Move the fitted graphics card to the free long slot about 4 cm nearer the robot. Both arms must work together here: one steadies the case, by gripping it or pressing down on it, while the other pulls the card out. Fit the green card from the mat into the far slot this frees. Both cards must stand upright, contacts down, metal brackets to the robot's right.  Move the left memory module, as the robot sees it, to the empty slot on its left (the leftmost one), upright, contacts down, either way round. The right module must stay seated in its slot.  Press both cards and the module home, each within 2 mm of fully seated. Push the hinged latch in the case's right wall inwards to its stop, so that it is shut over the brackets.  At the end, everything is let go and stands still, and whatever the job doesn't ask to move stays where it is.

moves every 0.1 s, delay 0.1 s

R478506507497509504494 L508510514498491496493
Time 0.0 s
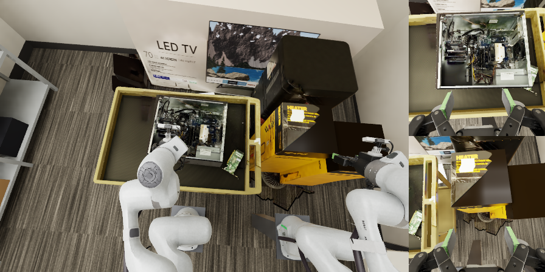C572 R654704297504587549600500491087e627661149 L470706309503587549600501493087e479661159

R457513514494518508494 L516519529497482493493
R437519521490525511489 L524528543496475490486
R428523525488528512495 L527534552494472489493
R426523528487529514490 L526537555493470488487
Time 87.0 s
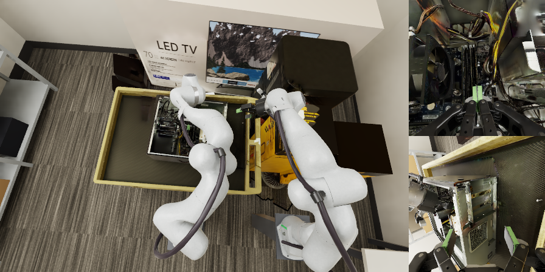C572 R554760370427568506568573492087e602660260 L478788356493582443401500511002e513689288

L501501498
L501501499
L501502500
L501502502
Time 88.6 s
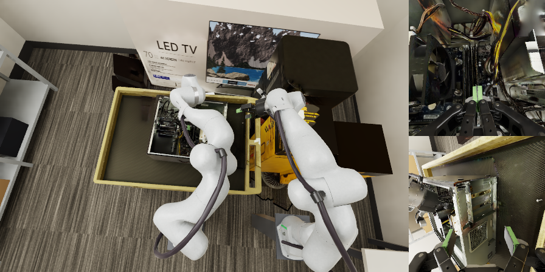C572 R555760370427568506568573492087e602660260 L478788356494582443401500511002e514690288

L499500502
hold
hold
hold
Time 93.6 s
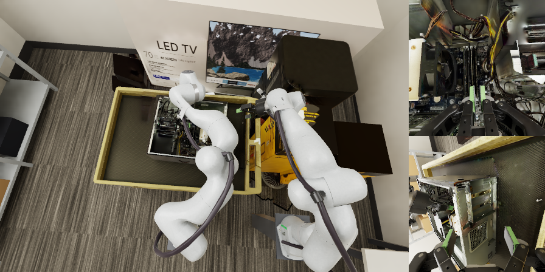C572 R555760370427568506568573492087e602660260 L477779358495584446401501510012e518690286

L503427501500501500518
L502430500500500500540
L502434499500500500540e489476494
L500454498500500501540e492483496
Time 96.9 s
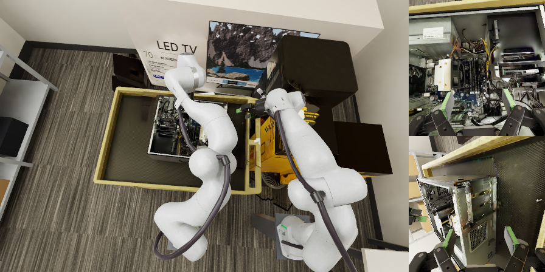C572 R555760370427568506568573492087e602660260 L478750359495584446401501511087e513679283

hold
hold
hold
hold
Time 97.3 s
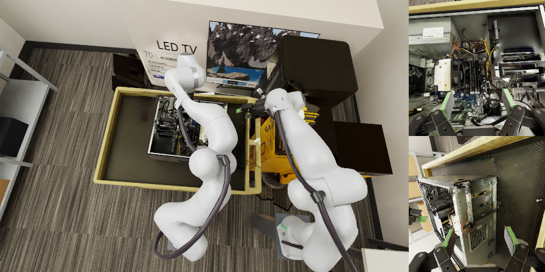C572 R555760370427568506568573492087e602660260 L478750359495584446401501511087e513679283

hold
hold
hold
hold
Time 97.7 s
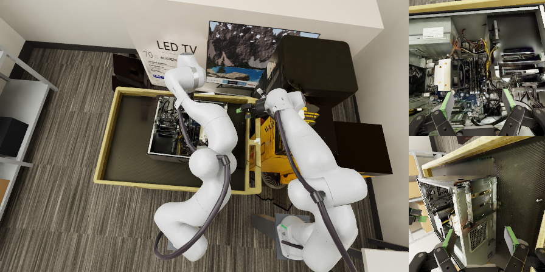C572 R555760370427568506568573492087e602660260 L478750359495584446401501511087e513679283

done
